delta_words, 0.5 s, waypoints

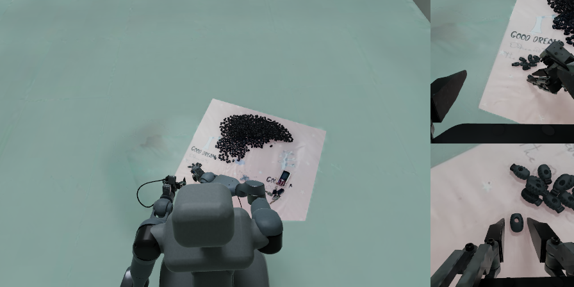R -187 1583 581, -38 82 43, 74 0 67, 29. L -275 1367 489, 8 59 80, 99 1 -11, 101. Camera 1595, -2 88 47, 100 2 0

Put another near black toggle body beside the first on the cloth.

R right 33 up 39 away 27 cw 7 open 1
